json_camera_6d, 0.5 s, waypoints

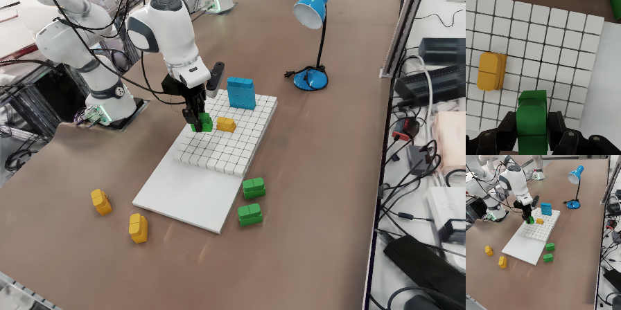R -101 -104 877, 12 64 76, -19 77 -61, 31. Camera 722, -12 -65 -75
{"arm": {"position": [-0.101, -0.104, 0.877], "rotation": [0.974, 0.069, -0.216, -0.190, 0.768, -0.611], "gripper": 0.031}}

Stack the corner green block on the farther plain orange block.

{"arm": {"position": [-0.031, -0.155, 0.921], "rotation": [0.920, 0.215, -0.328, -0.374, 0.730, -0.572], "gripper": 0.000}}
